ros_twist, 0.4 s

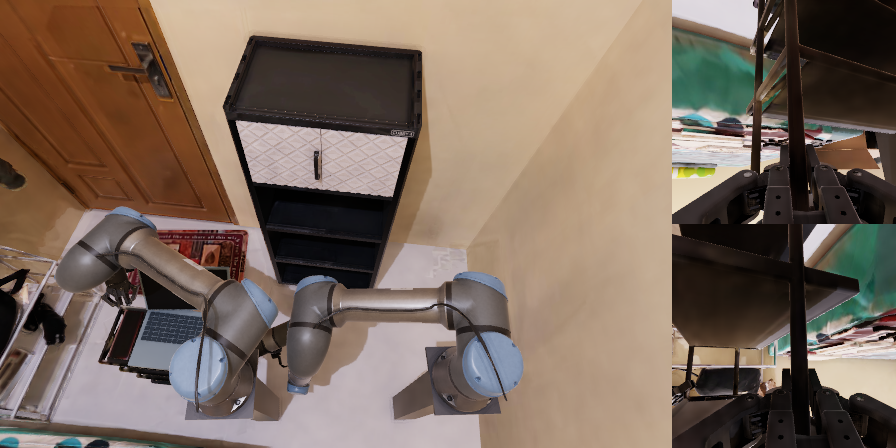R 136 396 463, -24 87 -43, -96 -27 1, 15. L 310 791 482, -78 -25 -57, 31 -95 0, 15. Camera -137 40 1870, 51 -3 -86, -2 -100 2

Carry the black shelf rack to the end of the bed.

right_twist: {linear: {x: 0.001, y: 0.003, z: -0.001}, angular: {x: 0.00, y: 0.00, z: 0.00}}
right_gripper: {position: 0.000}
left_twist: {linear: {x: 0.001, y: -0.002, z: -0.001}, angular: {x: 0.00, y: 0.00, z: 0.00}}
left_gripper: {position: 0.000}
